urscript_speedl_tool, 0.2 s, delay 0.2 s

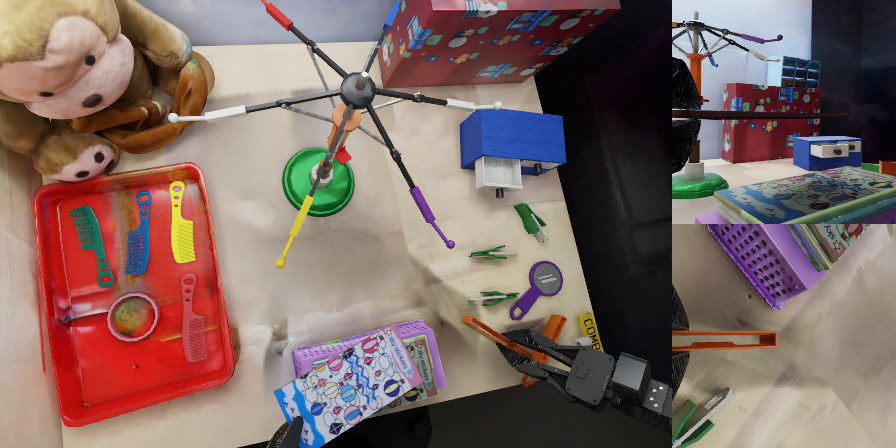R 425 651 -86, -52 79 32, 52 0 85, 14. L 41 565 -178, 53 1 85, -1 100 0, 6. Camera 731, 17 97 18, 99 -17 0

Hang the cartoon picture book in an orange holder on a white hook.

speedl(in_tool([0.071, -0.025, 0.010, 0.50, 0.14, 0.55]), a=5) # right
rq_move(255) # right
speedl(in_tool([0.000, 0.000, 0.000, 0.00, 0.00, 0.00]), a=5) # left
rq_move(255) # left
